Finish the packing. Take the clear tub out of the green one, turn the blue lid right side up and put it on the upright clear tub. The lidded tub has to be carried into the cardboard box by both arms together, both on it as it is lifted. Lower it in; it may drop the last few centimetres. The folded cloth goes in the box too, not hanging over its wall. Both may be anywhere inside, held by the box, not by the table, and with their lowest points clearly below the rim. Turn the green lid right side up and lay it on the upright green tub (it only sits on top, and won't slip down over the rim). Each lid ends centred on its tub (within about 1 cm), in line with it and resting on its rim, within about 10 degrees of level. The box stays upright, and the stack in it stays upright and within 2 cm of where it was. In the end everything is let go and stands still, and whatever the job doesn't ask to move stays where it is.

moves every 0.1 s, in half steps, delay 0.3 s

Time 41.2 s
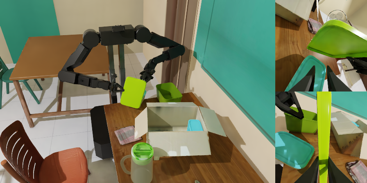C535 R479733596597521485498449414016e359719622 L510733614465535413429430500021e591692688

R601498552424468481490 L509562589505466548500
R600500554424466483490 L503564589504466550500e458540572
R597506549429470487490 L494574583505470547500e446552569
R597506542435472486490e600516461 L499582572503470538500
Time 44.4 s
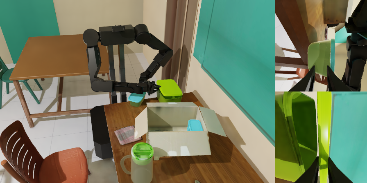C535 R547739611598507520507400503016e422728604 L511766640491517402494401484021e572711710

R499514504
R499508506
R499506506
R499506506
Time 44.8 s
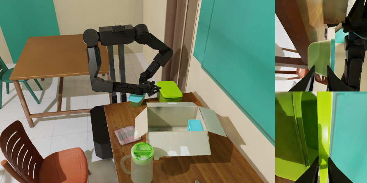C535 R547742611598509519509400503016e423729604 L511766640491517402494401484021e572711710

R499506506
R499506504
R499504504
R499504504
R499504504
R499504504
R499504504
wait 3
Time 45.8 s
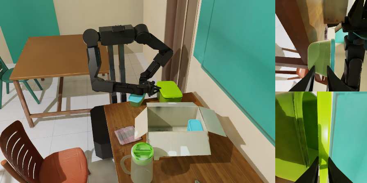C535 R547742611598509519509400503016e423729605 L511766640491517402494401484021e572711710

R500502500500500502514
R500500500500500502508
R498498500497500514507
R497492497494500525500
R477484492492498523500
R462480488492496515500
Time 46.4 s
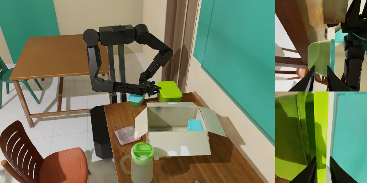C535 R547744611597514518514401502023e423728604 L511766640491517402494401484021e572711710

R442478486497500505500
R435478480496504499500
R411480501499516498500
R388484518500528498500
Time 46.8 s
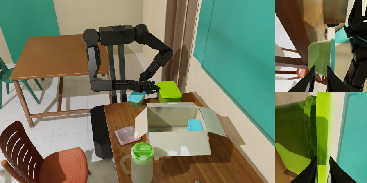C535 R542744612594528518527404506023e418727602 L511766640491517402494401484021e572711710

R373490549503530495500
R374488551501532496500
R379488546501532496500e383510572
R380492545501532494500e385500575
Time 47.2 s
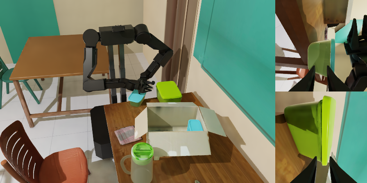C535 R523744614596528501528404503023e401729607 L511766640491517402494401484021e572711710

R378510544500532498500
R379522555502530499500
R400532547504524499500
R415546535503522503500
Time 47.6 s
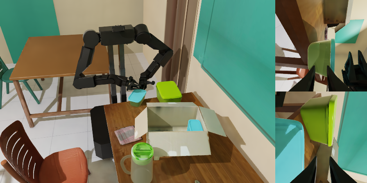C535 R501745621594526476525403496023e380732623 L511766640491517402494401484021e572711710

R456568510499514504500
R483600502502502507500
R495598488498500508500
R501574488498502508500
